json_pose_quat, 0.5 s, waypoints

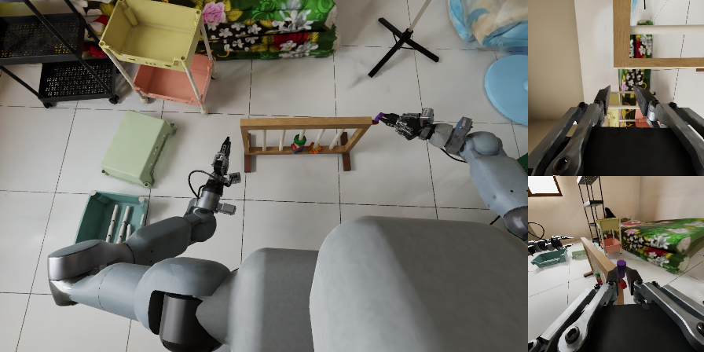R 553 -258 335, 41 88 -23, 90 -43 -4, 15. L 450 257 291, 98 -20 0, 0 0 -100, 40. Camera 75 114 1201, 28 1 -96, 6 -100 0
{"right": {"position": [0.553, -0.258, 0.335], "rotation": [0.342, -0.670, -0.410, -0.516], "gripper": 0.015}, "left": {"position": [0.450, 0.257, 0.291], "rotation": [0.449, -0.447, 0.546, -0.548], "gripper": 0.040}}

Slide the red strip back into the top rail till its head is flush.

{"right": {"position": [0.551, -0.254, 0.333], "rotation": [0.313, -0.682, -0.433, -0.499], "gripper": 0.009}, "left": {"position": [0.449, 0.259, 0.291], "rotation": [0.449, -0.448, 0.545, -0.548]}}
